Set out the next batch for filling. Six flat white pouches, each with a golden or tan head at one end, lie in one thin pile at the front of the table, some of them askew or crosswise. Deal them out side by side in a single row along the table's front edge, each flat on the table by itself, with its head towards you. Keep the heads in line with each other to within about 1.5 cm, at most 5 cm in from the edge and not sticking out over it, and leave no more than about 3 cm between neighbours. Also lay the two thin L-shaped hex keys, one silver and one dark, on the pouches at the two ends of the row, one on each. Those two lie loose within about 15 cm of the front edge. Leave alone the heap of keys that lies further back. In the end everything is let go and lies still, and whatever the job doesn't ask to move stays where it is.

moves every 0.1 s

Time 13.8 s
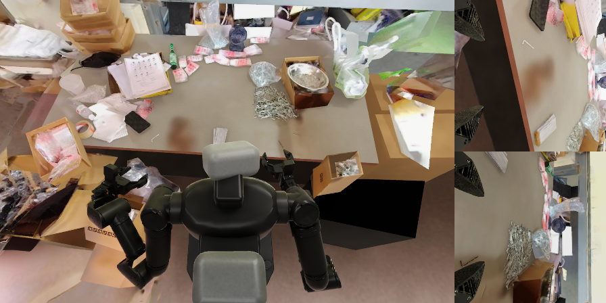C563 R554775393486528595599498515092e575747247 L390776366532558575592498462093e423757256

R490503505497501500495
R480506509494502500500
R465503516492502501489e507526534
R456505521490502501490e502535550
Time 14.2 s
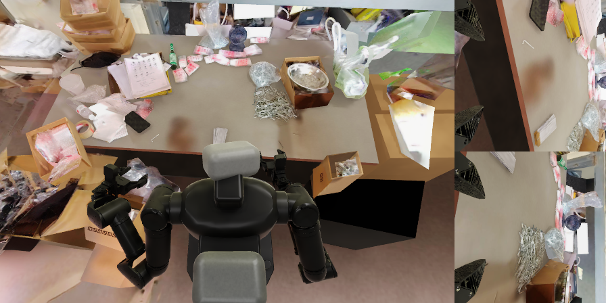C563 R546781397491540591599499510085e574754256 L390776366532558575592498462093e423757256

R449502524490500500485
R448502525490502501489
R448501527490503501485
R447504526489502501489e450521569
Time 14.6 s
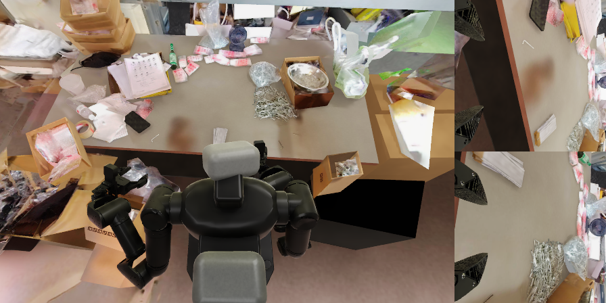C563 R526786405495557582600499506069e560768281 L390776366532558575592498462093e423757256

R448504527489502502485e474512574
R451506526489502501489
R454509526487503499485
R452509526487502499489e498489577
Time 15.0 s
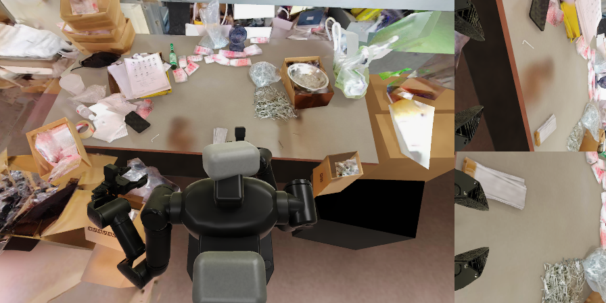C563 R506790413498571570600501501053e552769309 L390776366532558575592498462093e423757256

R453512525488502499485
R456516524488502498489
R462519518490501499489e497478552
R472521515493501498493
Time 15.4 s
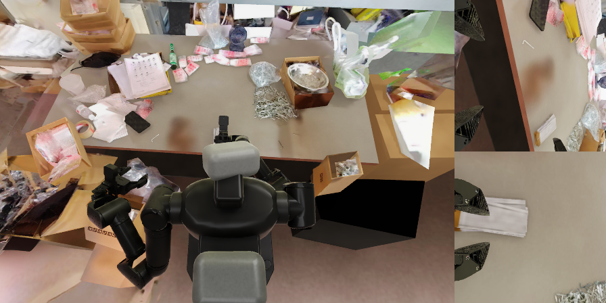C563 R490797421501582558600501497039e550762332 L390776366532558575592498462093e423757256

R487523508496500498500
R494520503
R500512500e509497506
R500505499e509496507
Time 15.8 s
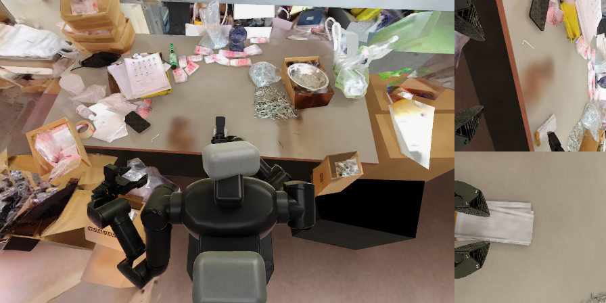C563 R487803422501583556600501497037e551759336 L390776366532558575592498462093e423757256

hold
hold
hold
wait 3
R498502501
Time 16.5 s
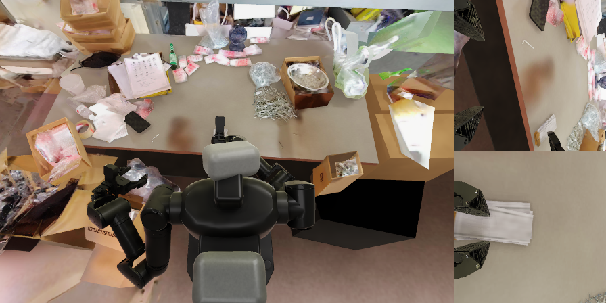C563 R487804423502583556600500497037e552759337 L390776366532558575592498462093e423757256

R496504502502500500500
R495503501
R495504499501500500500e508495508
R494504501502500500500e509493511
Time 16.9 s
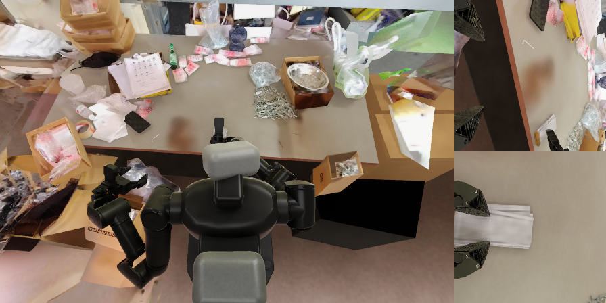C563 R485805423502582558600501496037e553758338 L390776366532558575592498462093e423757256

R498503502
R498503500
R500503501
R500504500e507494508
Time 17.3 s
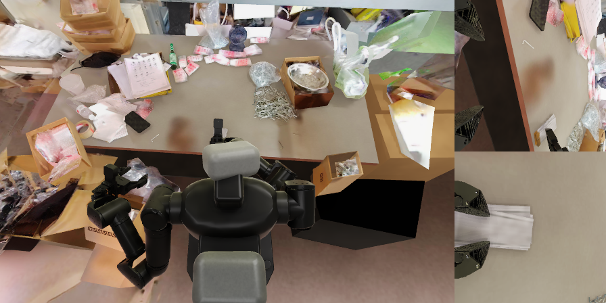C563 R484806424502581559600500497037e554757340 L390776366532558575592498462093e423757256

R500504500e508493509
R500500500500500500500
R500500500
hold
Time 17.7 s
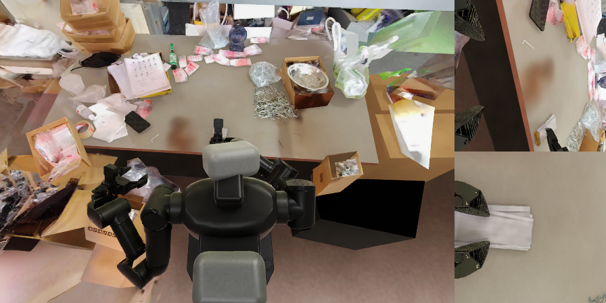C563 R484806424502581559600501496037e556756342 L390776366532558575592498462093e423757256

hold
R500499500500500500507
R500497500500500500507
R500498500500497499532
R499498500500495499529e510492509
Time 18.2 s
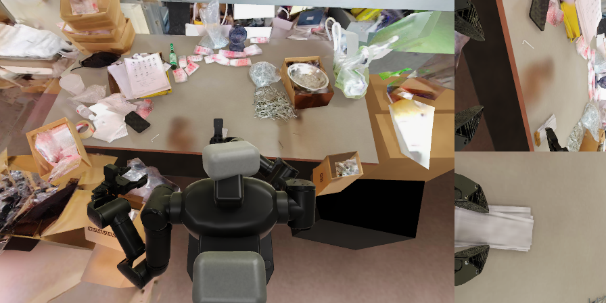C563 R485806424501581558600500499055e557755343 L390776366532558575592498462093e423757256

R499498501501495499521e512491511
R499498502501494499508
R499499500500497500500
hold
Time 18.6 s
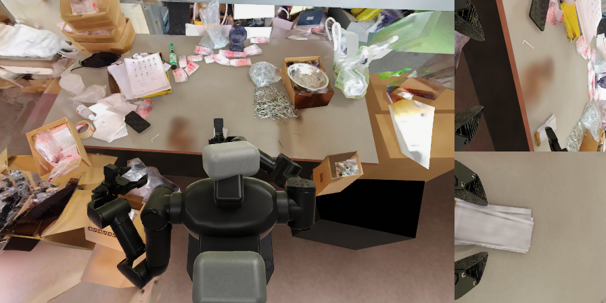C563 R485806424499581559600499504069e560753346 L390776366532558575592498462093e423757256

R498498500
R498498500
R498499499
R498499500
R498499500
R498499500
R498499500
R498499500
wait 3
R500504504
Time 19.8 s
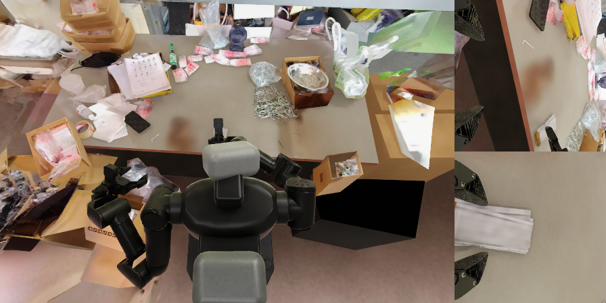C563 R484806424498581559600500504069e560753346 L390776366532558575592498462093e423757256

R501508509
R502506506
R501502502
R499500500500499500495
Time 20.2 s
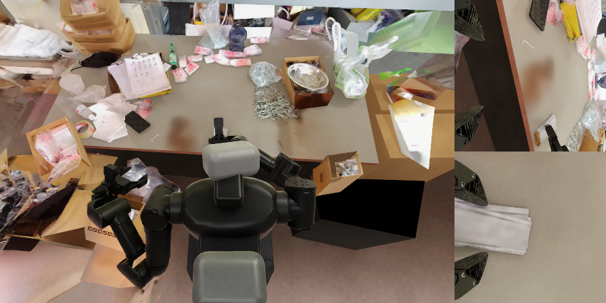C563 R484808426498581559600500504069e559752346 L390776366532558575592498462093e423757256

R500500500500499500495
R501500499500500499494
R501501499500500499494
R500500499500499500494
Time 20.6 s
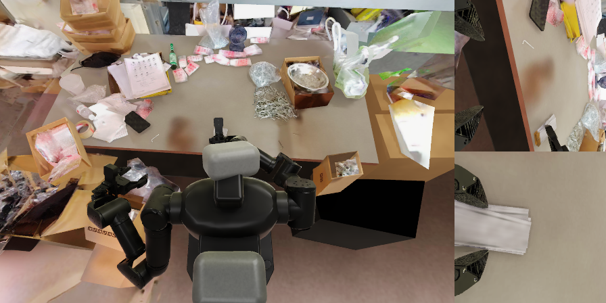C563 R484808426498581559600499504062e559752346 L390776366532558575592498462093e423757256

R500500500500500500494
R501500500500500500494
R501501500500500500494
R501501500500500500495
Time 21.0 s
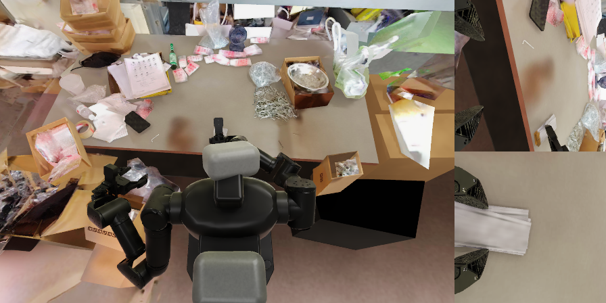C563 R484807426498581559600500504060e559752346 L390776366532558575592498462093e423757256

R501501500500500500507
R498493500
R495486501
R478485504501498500500e488488514
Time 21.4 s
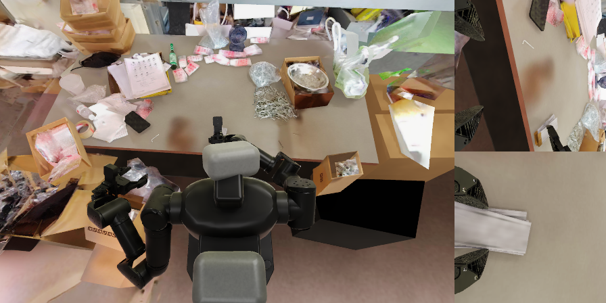C563 R482805427498581559600500504060e557751348 L390776366532558575592498462093e423757256

R466489506501496500500e479484518
R464495506500495499500
R468498506500497499500
R475500505500498499500
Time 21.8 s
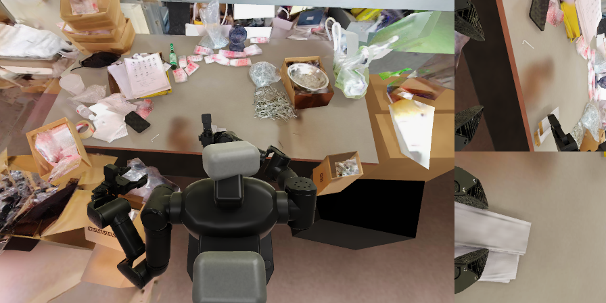C563 R468802428495581559600500509060e548746353 L390776366532558575592498462093e423757256

R479501503500498500500
R491500503
R500500503
R502501501
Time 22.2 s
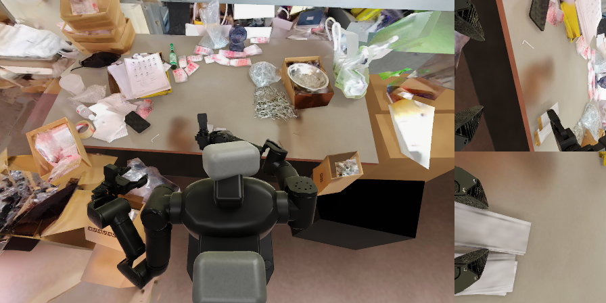C563 R464802429494581559599500511060e546741356 L390776366532558575592498462093e423757256

hold
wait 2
R501509500500499500500
R500518501
R502520501499499499500
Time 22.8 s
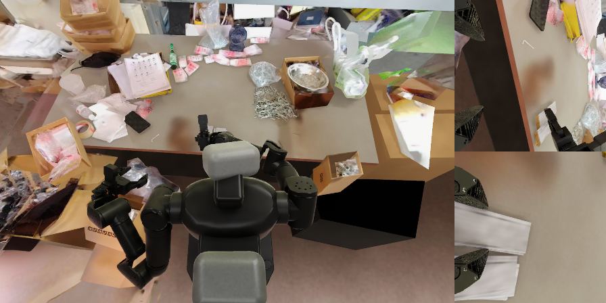C563 R464807429493581559599500512060e546741356 L390776366532558575592498462093e423757256

R502516501
R501506502
R501502500
R500500500501499500514
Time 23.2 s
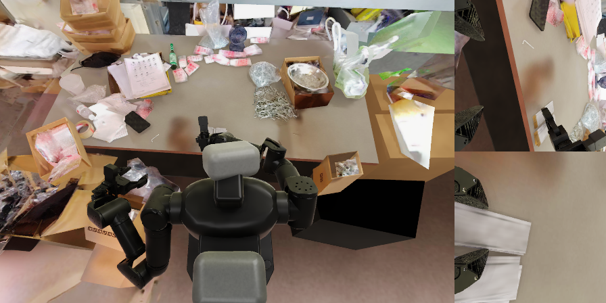C563 R464809430493581559599499513061e546740357 L390776366532558575592498462093e423757256

R500501500500499500510
R500501499500500500507
hold
hold
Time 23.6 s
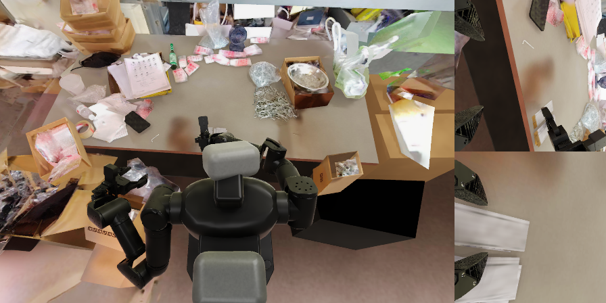C563 R464810430493581559599499513070e546740357 L390776366532558575592498462093e423757256

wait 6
R501490500
R503480499500501500500
R516478497500508500500
R527483493500513500500
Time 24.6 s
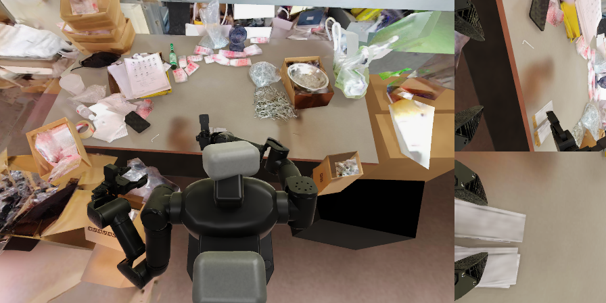C563 R469803428498581559600498505070e549740357 L390776366532558575592498462093e423757256

R530494488500514501500
R530500488500514501500
R526505489499512501500e515506495
R522506492499510501500e512502498
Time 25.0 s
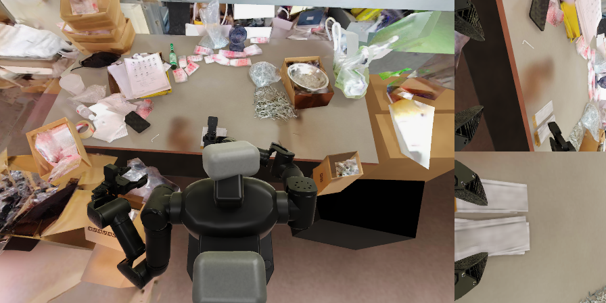C563 R480803424508581558599500486070e555745354 L390776366532558575592498462093e423757256

R515508496500505499500
R507510498500502499500
R503508499
R502504500
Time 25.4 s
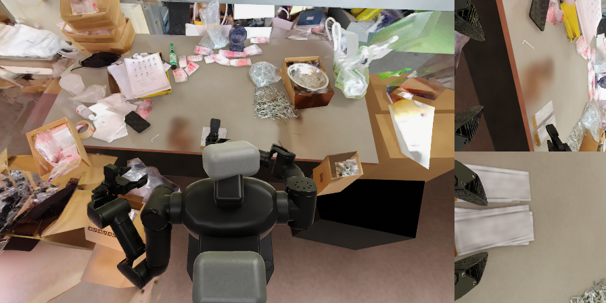C563 R483806423511581558598499482070e556745353 L390776366532558575592498462093e423757256

hold
hold
R502505506
R503510511
R503507508
